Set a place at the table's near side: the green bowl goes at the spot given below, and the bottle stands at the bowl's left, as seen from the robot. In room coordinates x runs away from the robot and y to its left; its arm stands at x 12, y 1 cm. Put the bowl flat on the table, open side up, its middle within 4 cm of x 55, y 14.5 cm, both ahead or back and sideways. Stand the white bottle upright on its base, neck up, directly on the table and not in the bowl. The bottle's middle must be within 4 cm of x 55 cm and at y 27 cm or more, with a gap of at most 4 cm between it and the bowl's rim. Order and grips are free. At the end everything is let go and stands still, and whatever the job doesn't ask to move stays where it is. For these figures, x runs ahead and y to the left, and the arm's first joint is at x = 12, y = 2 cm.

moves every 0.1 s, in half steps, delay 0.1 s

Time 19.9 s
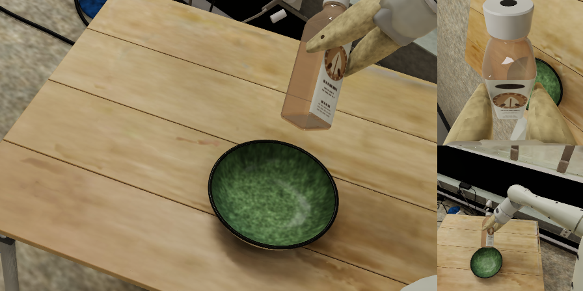C551 R556656417438579498422438493068e624570331

hold
hold
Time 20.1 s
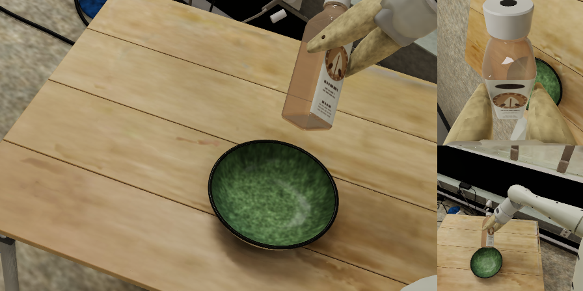C551 R556656417438579498422438493068e624570331

R496498501e499500498
R484502502505498505490e500502500
R468508502510494508490e501504504
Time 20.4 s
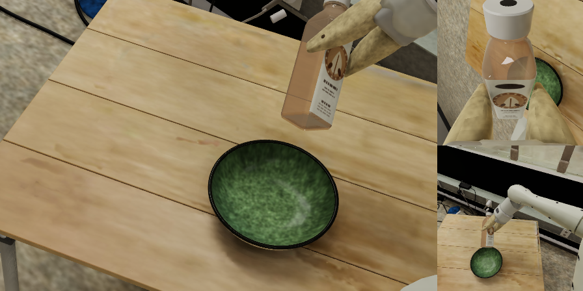C551 R555656417438578499422438492068e624570331

R452514500513490511490e500506506
R438518500518488514490e501510510
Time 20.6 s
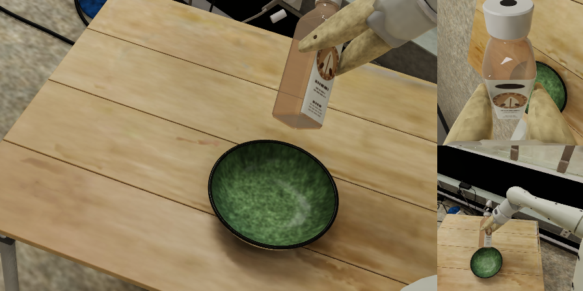C551 R551656418435576501424436487068e624571331

R427522499523488515490e501512510
R418522495525488518490e501514512
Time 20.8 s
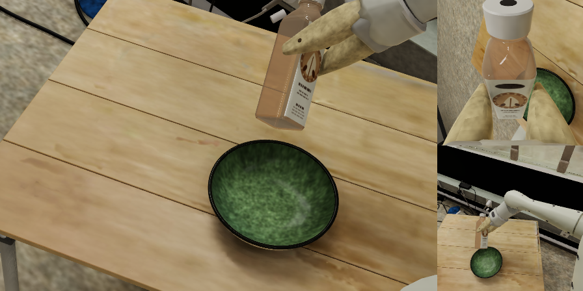C551 R547658418433574503427434482068e624571332

R414522494528488519490e500516515
R413524490529490517490e500518516
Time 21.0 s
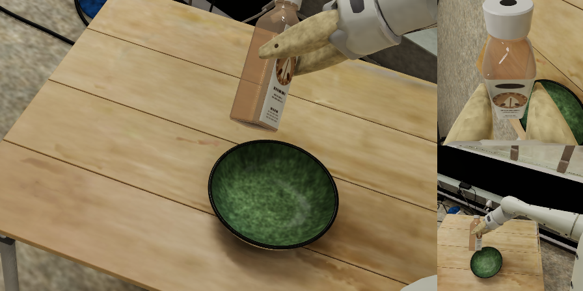C551 R536660418426567508434432469068e625573333

R413524486531492515490e500518516
R415524483533492514490e500520516
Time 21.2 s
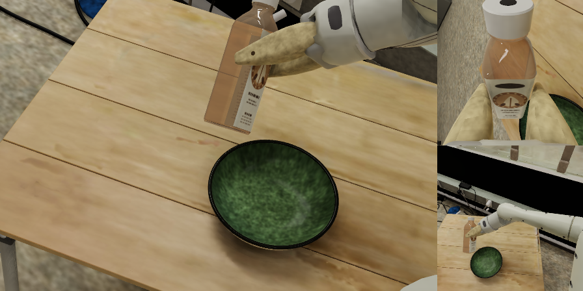C551 R527662418422561514439432459068e625574335

R423526481534496512490e499520519
R430528477534498510490e498520517
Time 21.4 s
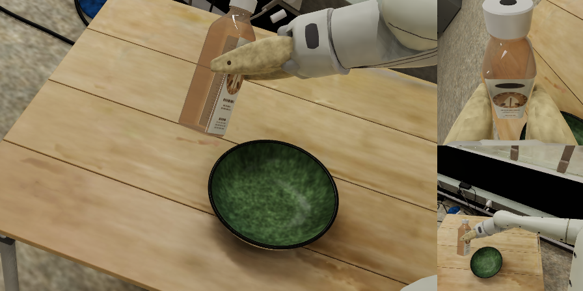C551 R519664417419555520443436449068e625576336

R437528473535500505490e498520517
R447532473533502500490e498522517
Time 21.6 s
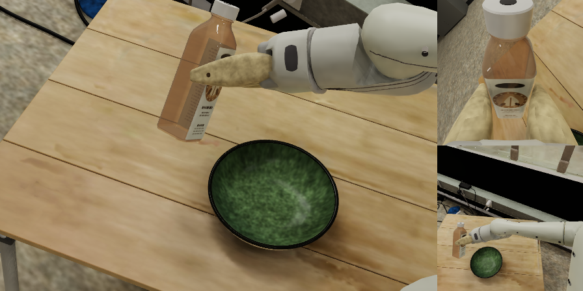C551 R512666415418550528445442440068e625578338

R456534468532502496490e498522517
R468534467531502492490e498520517
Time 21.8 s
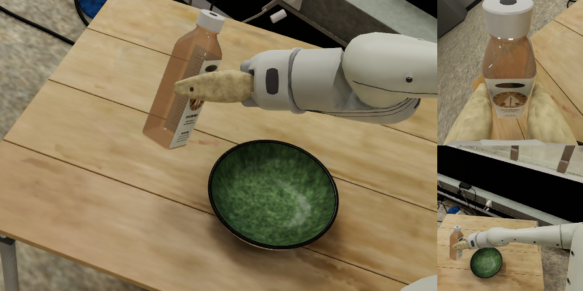C551 R508669413419547535443450435068e624580339

R478536464530504488490e498520515
R486538464527506486490e498520515
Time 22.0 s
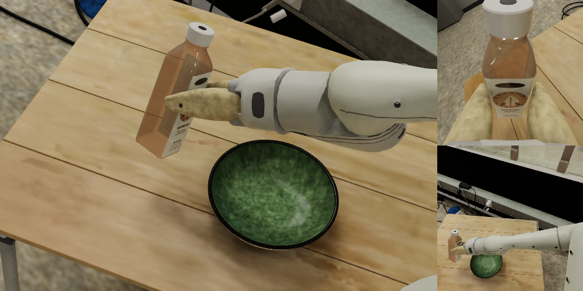C551 R506672411420545540442458431068e624581340

R492536463524504483490e498520515
R498534463522502482490e497516513
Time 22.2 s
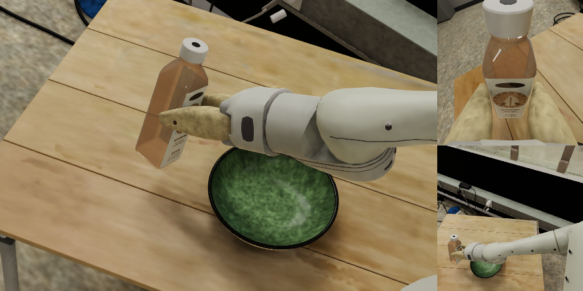C551 R505676409424544547437469429068e624583342

R503530466520502482490e499514511
R508530469518502483490e499514511
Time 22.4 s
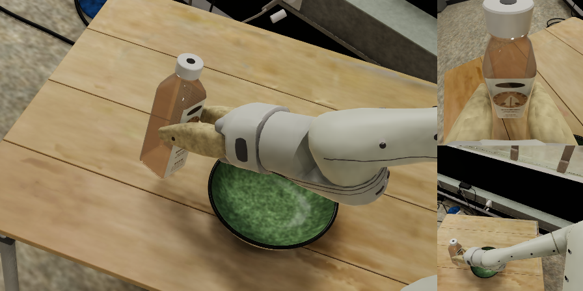C551 R506680405429546554434482427068e624585343

R509524471514502484490e498512509
R508520475511500487490e498510507
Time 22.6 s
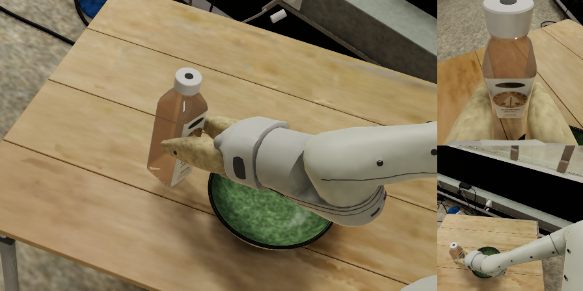C551 R507682403432546557432490427068e624586344

R504514482508500490490e499508504
R502508491505500495490e499506504
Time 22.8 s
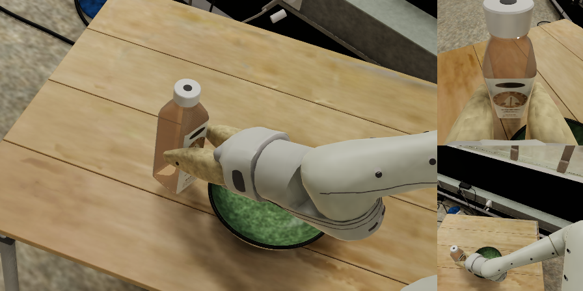C551 R508684400434547559432496427068e624587344

R498502494e499502502
hold
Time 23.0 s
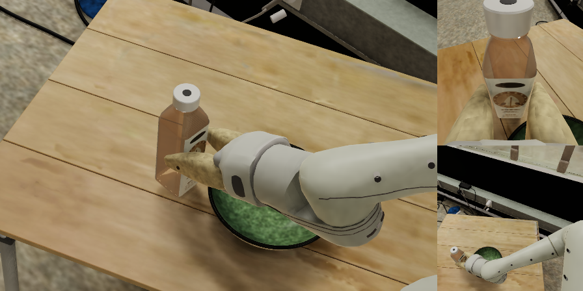C551 R509685399436548560431499427068e624587345

hold
hold
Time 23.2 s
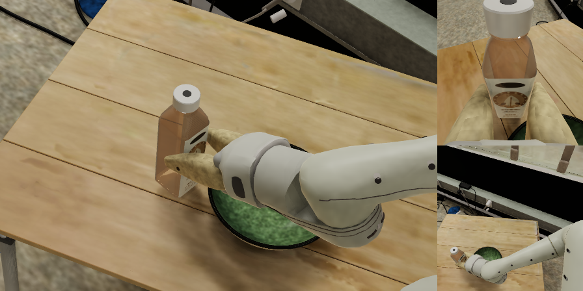C551 R509685399436548560432499427068e624587345

hold
R498504501
R498506501
R498510501
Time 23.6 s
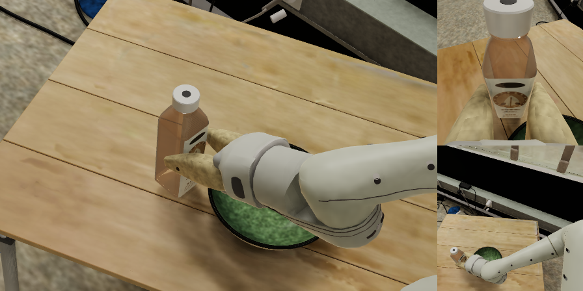C551 R508685399436548560432499427068e623588345

R498510501
R498506501499500498490
